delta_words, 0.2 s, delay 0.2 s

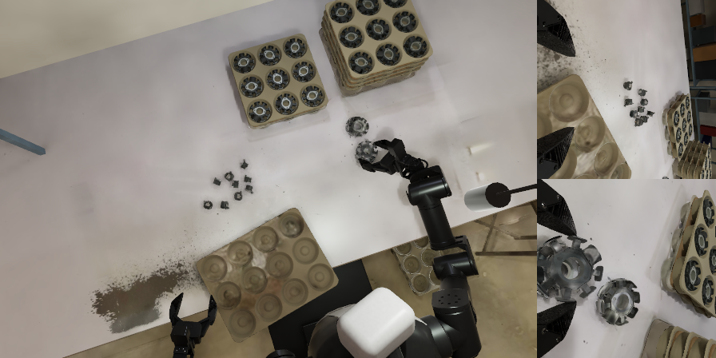R 394 1411 392, -51 70 50, 70 0 72, 86. L -241 1283 -143, 6 57 82, 100 -1 -7, 92. Camera 1464, 0 98 19, 100 0 0

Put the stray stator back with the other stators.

R right 2 down 20 near 2 tipaway 0 close 36
